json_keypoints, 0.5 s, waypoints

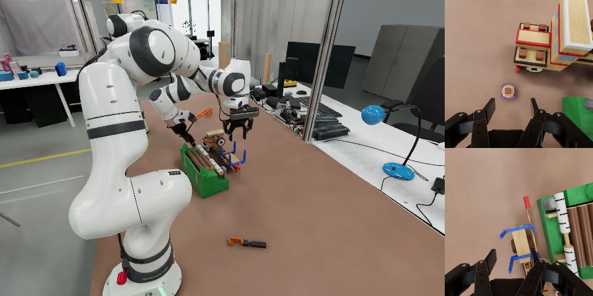R 446 -113 200, 0 -1 -100, -100 8 0, 64. L 275 142 67, 44 9 -89, 27 -96 3, 64. Camera 53 -936 716, 30 79 -53, 93 -36 0
{"right": {"points": [446.3, -112.4, 319.5, 488.1, -116.8, 199.5, 404.2, -109.8, 199.5]}, "left": {"points": [221.7, 131.3, 174.0, 286.3, 102.0, 68.5, 263.6, 182.9, 65.6]}}

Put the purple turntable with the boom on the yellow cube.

{"right": {"points": [446.2, -112.4, 319.5, 487.8, -116.8, 199.5, 404.5, -109.8, 199.5]}, "left": {"points": [217.1, 139.6, 180.3, 280.9, 114.4, 73.3, 257.8, 194.9, 73.4]}}
